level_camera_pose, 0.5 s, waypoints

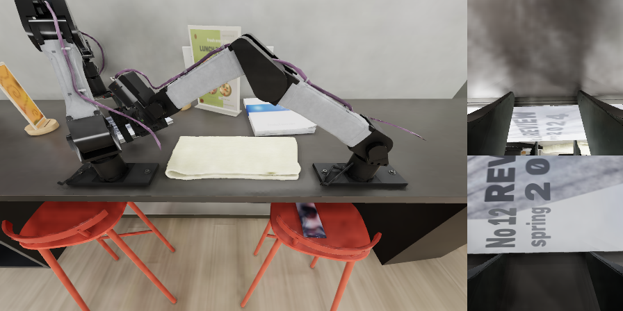R -322 324 524, -63 47 62, 70 0 71, 87. L -506 331 673, 10 99 -9, 70 0 71, 68. Camera 343, 0 64 77, 100 0 0
R419581381437547562570500571087 L373583418510599491570500571068

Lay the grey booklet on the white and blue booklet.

R421579388439545565574501568087 L380583415516597484582496557068
